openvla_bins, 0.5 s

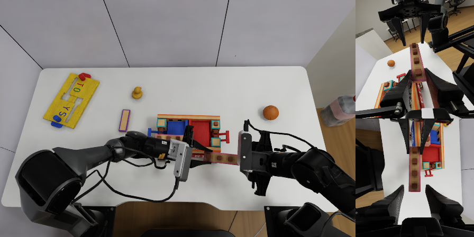R 195 121 654, -32 11 94, 13 -98 15, 55. L 90 115 694, 94 20 28, -16 97 -17, 31. Camera 854, -4 -40 -92

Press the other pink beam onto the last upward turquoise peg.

125 129 137 128 128 128 127 128 127 127 129 128 128 0
